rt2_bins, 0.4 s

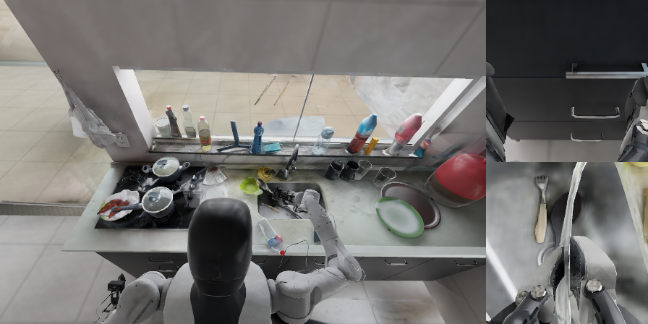R 545 -320 254, 56 40 -72, 82 -37 43, 4. L 153 505 66, 98 -1 -20, -1 -100 0, 100. Camera -114 -54 1291, 67 -2 -74, 0 -100 3

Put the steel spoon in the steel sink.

0 125 81 84 110 141 167 255 128 128 128 128 128 128 42
